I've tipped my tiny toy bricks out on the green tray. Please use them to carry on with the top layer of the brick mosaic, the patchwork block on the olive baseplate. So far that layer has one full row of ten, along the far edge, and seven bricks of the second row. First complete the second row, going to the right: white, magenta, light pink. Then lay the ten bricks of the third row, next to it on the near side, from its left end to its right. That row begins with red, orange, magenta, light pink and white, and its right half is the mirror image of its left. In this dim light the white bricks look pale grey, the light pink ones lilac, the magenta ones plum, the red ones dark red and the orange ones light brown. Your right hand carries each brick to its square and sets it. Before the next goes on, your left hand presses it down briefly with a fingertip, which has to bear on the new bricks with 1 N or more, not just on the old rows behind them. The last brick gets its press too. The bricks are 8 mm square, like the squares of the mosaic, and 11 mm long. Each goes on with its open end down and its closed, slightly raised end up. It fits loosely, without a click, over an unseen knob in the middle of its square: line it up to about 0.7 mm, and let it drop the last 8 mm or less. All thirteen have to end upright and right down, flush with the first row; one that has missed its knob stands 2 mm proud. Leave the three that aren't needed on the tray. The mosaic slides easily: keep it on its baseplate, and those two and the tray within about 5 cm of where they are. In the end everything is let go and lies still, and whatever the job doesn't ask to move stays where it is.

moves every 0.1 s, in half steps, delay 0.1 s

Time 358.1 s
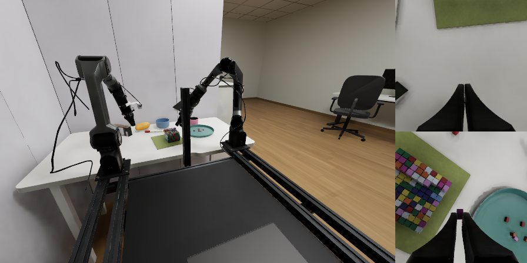C523 R475588476467581549551471581006 L405579458524597509540499408000

R463490491528496499500
R468490495527498501500
R471488498523498502500
R477484500518500502500
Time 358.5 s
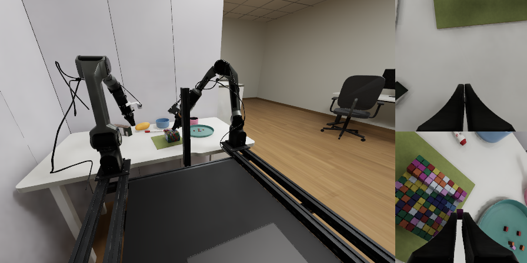C523 R469589473468575558546459579006 L405579458524597509540499408000

R482482502528468474500
R488482504540436446500
R492482504551410422500
R492482504553402415500
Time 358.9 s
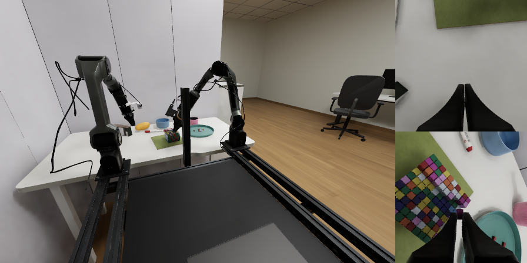C523 R468590473468572561520442579006 L405579458524597509540499408000

R494484504555400411500
R494484504555400411500
R494482504555402411500
R494482504554402413500
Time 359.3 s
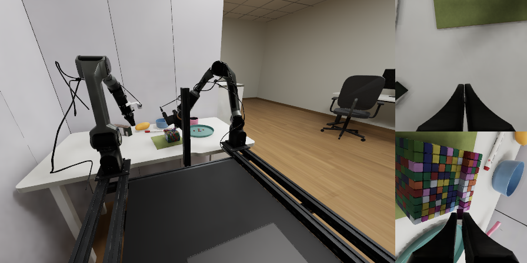C523 R468590473468572562446433550006 L405579458524597509540499408000

R494482504554402413500
R497484503554402413500
R494484504554402413500
R494484504554402413500
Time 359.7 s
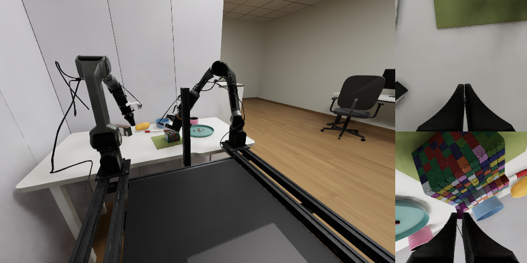C523 R469590473467571562408460498006 L405579458524597509540499408000

R492488506538434441500
R487492508521466469500
R484494509509490493500
R481496510
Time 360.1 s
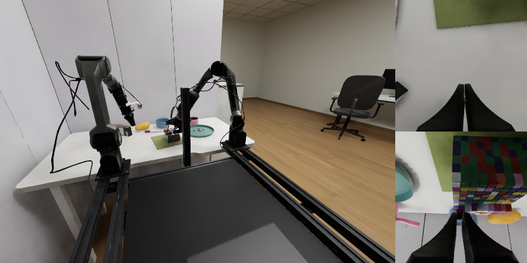C523 R468590474467571562412500453006 L405579458524597509540499408000

R486492510
R489488507
R492486506
R492486506
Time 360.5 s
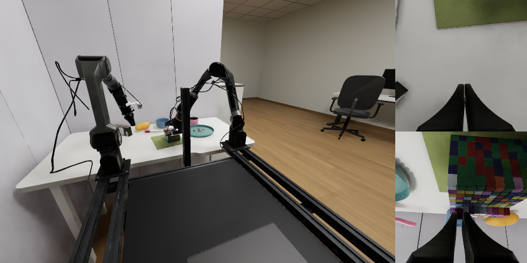C523 R467591474467571563412502452006 L405579458524597509540499408000

R494486506
R494486504
R496488505
R497490503
R499492504
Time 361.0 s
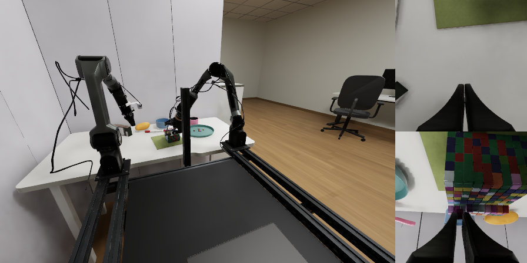C523 R466591474466570563412501452006 L405579458524597509540499408000

R501494504
R501494503
R499496502
hold
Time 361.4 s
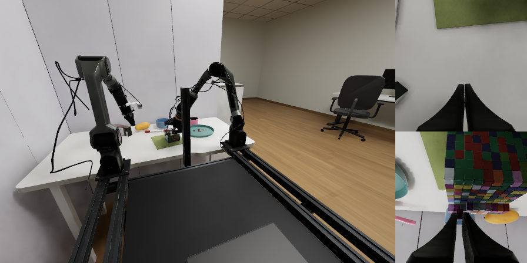C523 R466591475466570563412501452006 L405579458524597509540499408000

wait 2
R499504502
R501510504
R499514504
R497520503
R497522501
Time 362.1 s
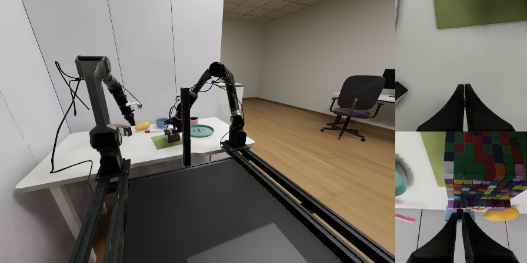C523 R466590476465568564412500452006 L405579458524597509540499408000

R496520501
R496516499
R497514497
R499514496
